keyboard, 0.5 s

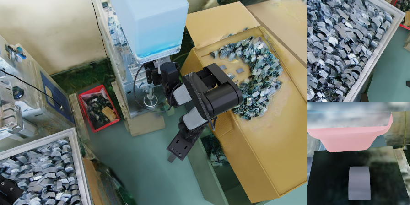R 29 762 501, -27 45 85, 95 -1 31, 98. L -366 512 -34, -35 90 27, 60 0 80, 98. Camera 808, 1 92 39, 100 -1 0

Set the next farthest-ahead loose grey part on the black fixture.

R> d4 r4 s13 k1
